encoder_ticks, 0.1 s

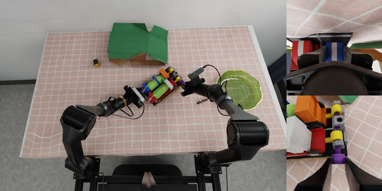R joints -1 95 -46 68 23 -95, 384 -224 66, 53 36 -77, 56 -83 -1, 21. L joints -25 117 -44 38 -47 -15, 365 6 38, 51 -74 -43, 83 56 2, 32. Camera -6 1 915, 37 0 -93, -4 -100 -2
2034,3134,1526,2825,2308,972,21,1762,3374,1543,2476,1510,1876,32

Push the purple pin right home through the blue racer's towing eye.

2050,3147,1500,2806,2297,1006,0,1762,3374,1542,2475,1512,1877,0
